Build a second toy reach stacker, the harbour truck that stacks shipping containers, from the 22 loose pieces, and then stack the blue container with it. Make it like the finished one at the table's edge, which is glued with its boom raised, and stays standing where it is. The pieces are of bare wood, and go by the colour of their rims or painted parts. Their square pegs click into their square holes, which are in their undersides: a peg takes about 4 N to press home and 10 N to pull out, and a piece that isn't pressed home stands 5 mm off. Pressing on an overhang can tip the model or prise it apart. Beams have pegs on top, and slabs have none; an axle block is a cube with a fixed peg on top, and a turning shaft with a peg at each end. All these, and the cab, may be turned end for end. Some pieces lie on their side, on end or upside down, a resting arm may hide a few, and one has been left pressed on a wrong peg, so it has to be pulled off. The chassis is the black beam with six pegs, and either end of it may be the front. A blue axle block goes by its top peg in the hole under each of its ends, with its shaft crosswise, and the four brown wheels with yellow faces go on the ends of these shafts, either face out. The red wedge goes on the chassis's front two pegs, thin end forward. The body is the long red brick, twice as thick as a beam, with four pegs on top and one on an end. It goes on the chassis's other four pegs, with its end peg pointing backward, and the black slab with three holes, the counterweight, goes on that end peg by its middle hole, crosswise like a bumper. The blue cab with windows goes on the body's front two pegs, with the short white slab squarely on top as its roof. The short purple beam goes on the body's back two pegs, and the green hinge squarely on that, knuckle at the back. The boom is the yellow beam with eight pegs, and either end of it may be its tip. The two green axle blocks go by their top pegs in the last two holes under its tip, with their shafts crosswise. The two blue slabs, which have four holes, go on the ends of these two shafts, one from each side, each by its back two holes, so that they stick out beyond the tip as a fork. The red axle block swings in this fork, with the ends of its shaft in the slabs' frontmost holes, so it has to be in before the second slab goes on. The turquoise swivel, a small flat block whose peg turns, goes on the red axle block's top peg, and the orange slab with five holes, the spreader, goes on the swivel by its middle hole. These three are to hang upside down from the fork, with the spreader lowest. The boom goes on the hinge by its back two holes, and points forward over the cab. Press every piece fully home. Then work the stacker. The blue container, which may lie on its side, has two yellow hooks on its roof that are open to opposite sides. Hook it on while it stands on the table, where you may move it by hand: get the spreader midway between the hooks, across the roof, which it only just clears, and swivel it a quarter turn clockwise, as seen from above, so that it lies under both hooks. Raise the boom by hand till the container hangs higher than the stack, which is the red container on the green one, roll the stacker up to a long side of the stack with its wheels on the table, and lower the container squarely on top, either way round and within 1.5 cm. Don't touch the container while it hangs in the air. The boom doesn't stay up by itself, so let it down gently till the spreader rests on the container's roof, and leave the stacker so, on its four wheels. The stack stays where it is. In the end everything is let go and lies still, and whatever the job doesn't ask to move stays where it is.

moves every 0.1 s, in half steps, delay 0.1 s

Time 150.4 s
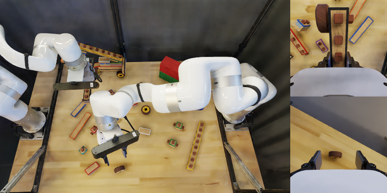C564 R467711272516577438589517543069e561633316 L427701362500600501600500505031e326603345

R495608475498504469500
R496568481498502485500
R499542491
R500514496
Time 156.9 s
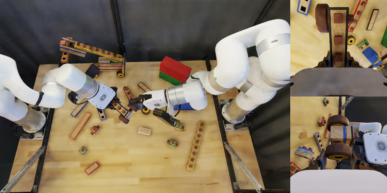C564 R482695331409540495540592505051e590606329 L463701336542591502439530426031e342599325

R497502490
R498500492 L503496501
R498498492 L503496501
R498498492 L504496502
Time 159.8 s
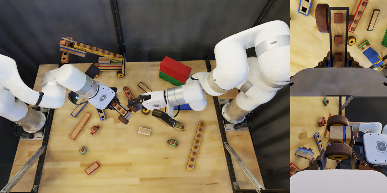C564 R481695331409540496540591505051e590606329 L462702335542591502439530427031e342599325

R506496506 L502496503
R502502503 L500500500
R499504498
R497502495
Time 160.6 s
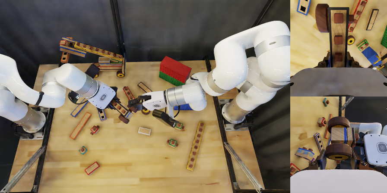C564 R481695331409540495540592505051e589606328 L463701336543590502439530426031e342599325

hold
hold
R497502495
R495502491
R493504488
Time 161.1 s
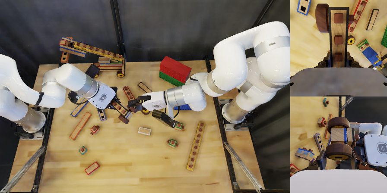C564 R481696330409540495540592505051e589606328 L463701336542591502439530426031e342599325

R493504488
R496502489
R497502490
R496502489
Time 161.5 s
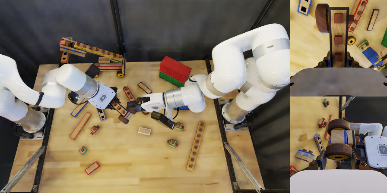C564 R480696329409540496540592505051e588607326 L463701335542591502439530426031e342599325

R495502487
R496500489 L504496502
R498498489 L504494502
R499498491 L504494502
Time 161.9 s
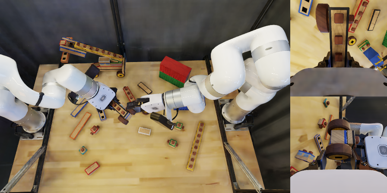C564 R480697329409540496540591505051e587608325 L462702335542591502439530427031e342599325

R499498491 L505494504
R499498491 L505494504
R499498491 L504494502
R498498492 L504494502
R498498492 L505494504
R499498491496498505490 L505494504
R499498491493498509490 L505494504
R498500492 L502496503
R498500492 L502496503
R498498492 L502496503
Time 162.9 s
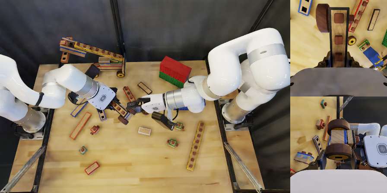C564 R480697329407537495537593502051e585609324 L462702335542591502439530427031e342599325

R498498492 L502496503
R498498492 L502496503
R498498492 L505496504
R498498492 L505496504
R498498492 L502494503
R498498492 L502494503
R498498492 L505494504
R498498492 L505496504
R502494499 L505494504
R505490504499500498490 L505494504
R504490507 L502496503
R501492506
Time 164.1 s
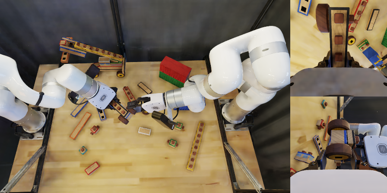C564 R480696329408538495538593502051e586608325 L463701335542591502439530427031e342599325

R500496504
hold
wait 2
R500496504
R501496506
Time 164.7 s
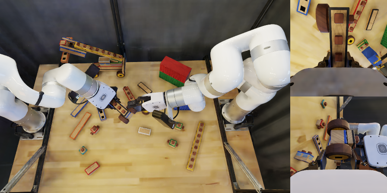C564 R480696329408538494538593502051e587608326 L463701336543590502440530426031e342599325

R501496506
R501498506
R500498504
R500498504
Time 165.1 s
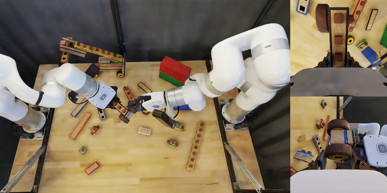C564 R481695330408538494538593502051e587607327 L463700336543590502440530426031e342599325

R500498504
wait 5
R498502501500500500514
R495506499500500500514
R495510496500500500510
R496508493
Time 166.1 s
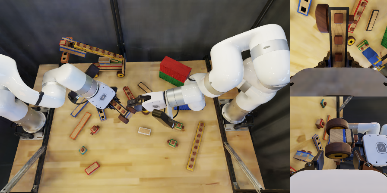C564 R480696330408538494538593502062e587608327 L463701336542591502440530426031e342599325

R507502496
R518494499
R540492504501500495500
R557492510503500489500
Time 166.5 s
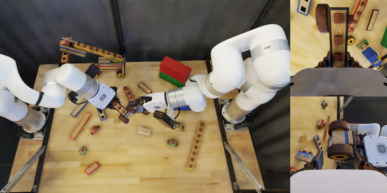C564 R483696329408539494539592503063e589607328 L463701336542591502440530426031e342599325

R544512516503498477507 L486500499
R526534520505498465507 L471500499
R513534522506498464505 L446498499
R508534514505496465500 L429498498
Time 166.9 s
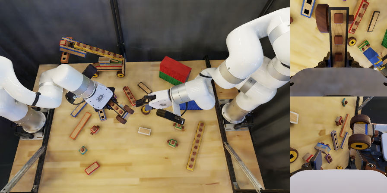C564 R491702333417556496555583508068e601602338 L460701335542591502439530426031e339599325

R505538516505496462500 L441498498
R502540515507494461500 L458498499
R498548513507490454500 L479498501
R497534499505492469500 L494498501
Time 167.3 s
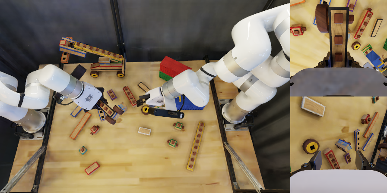C564 R494714338443582496581557516069e605601343 L448701335542591502439530426031e326602323

R499540526509494464500
R514576527510488438500
R497574530510488438500
R492572526507490454500
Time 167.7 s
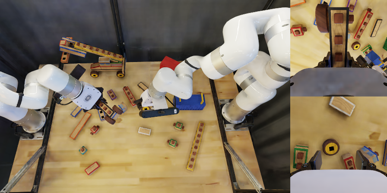C564 R497727343479598498595521525069e595603338 L447701335543590502439530426031e325602323

R492572518506494466500
R497554507503496482500
R496532500
R500516500
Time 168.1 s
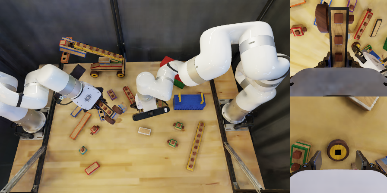C564 R496739346499600501596501529069e580610332 L447701335543590502439530426031e325602323

R502506499
hold
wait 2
R501508497
R499516498
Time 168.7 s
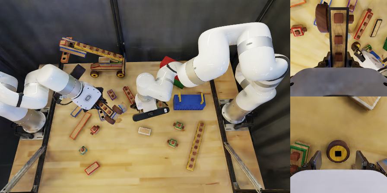C564 R496741346499600501596501529069e578611332 L447701335543590502439530426031e325602323

R502522499
R502524499
R502518499
R503512501
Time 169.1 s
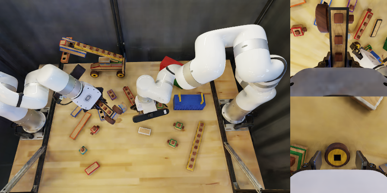C564 R496745346499600501596501529069e576612332 L447701335543590502439530426031e325602323

R501506502499500498471
R500502500499500498471
R497500499500500500479
R500500500500500500490
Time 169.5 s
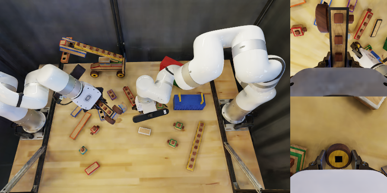C564 R497746346500600501596500529051e575613332 L447701335543590502439530426031e325602323

R502500499500500500490
R500500500500500500490
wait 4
R500492500 L512490493506512499490
R500484500 L525482487512522500490
R496454500500496507490 L548462476521542499490
R494428501501490513490 L567446465529562501490
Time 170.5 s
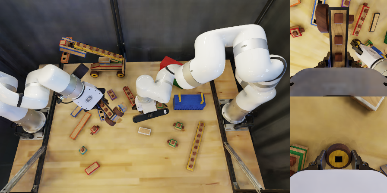C564 R497743346499600501595500530051e578611332 L451698333543590503430535438031e327601324

R486406499501474532490 L578438463531564500490
R480398498503460547490 L579440465530562499490
R489398497507458551490 L558456472521546499490
R488400495511456554490 L539470484512528500490
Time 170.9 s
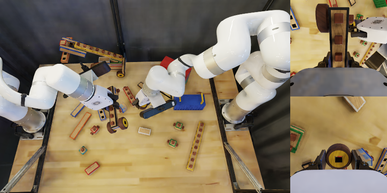C564 R492723346472596501582524553051e594603339 L465687325543590503411543486031e336599326

R490400494516456554490 L519488493505512501490
R489402497520460553490 L508496498
R487402498525464555490
R487404501528466555490
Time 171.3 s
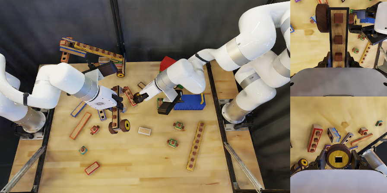C564 R487700345434575498544541580051e610600346 L469684324543590502410543496031e339599327

R486412488531468552490
R483420503531478549490
R473458493523484531490
R464494494512492516490
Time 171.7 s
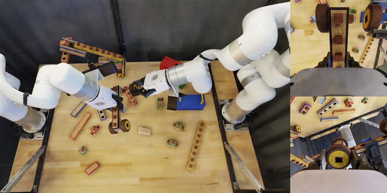C564 R482680344411545495510531595051e611600346 L469684324543590502410543496031e339599327

R466504502507498508490
R478516502
R488506500
R496502500
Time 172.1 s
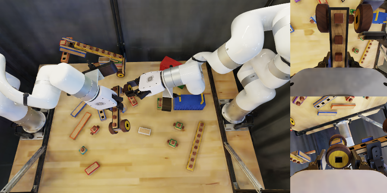C564 R477681344409541495507527596051e603601343 L469684324543590502410543496031e339599327

hold
hold
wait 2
R501504502496502498490
R501506502494506494490
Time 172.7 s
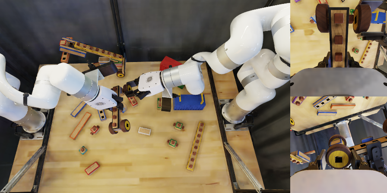C564 R477681344409541495507527596051e602601343 L469684324543590502410543496031e339599327

hold
R499496494
hold
R497500499
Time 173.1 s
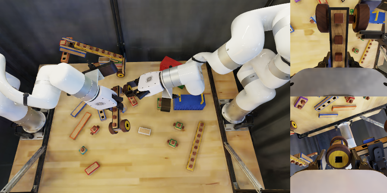C564 R477682344410543496510529595051e603601343 L469684324543590502410543496031e339599327

R493504500
R490506499
R493506500
hold
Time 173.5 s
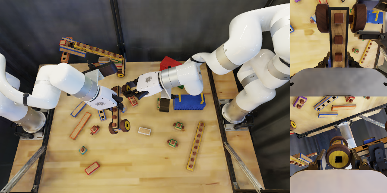C564 R475682344410543496510529595051e601601343 L469684324543590502410543496031e339599327

hold
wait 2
R497502499
R493504500
R491506501
